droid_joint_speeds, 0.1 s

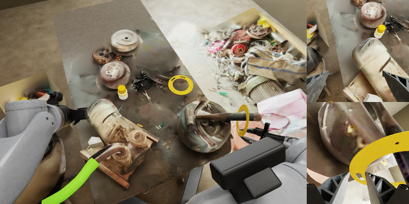R joints 64 -12 -152 -110 -9 -26 -59, 220 -321 79, 78 49 -39, 59 -35 73, 23. L joints 112 16 -110 -114 -119 47 18, 451 287 274, 52 -18 -83, -28 -96 3, 83. Camera 40 160 867, 50 -21 -84, -39 -92 -1

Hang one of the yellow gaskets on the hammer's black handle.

[0.00, 0.00, 0.01, 0.00, 0.02, -0.01, 0.02, 0.54, 0.00, 0.00, 0.00, 0.00, 0.00, 0.00, 0.00, 0.00]
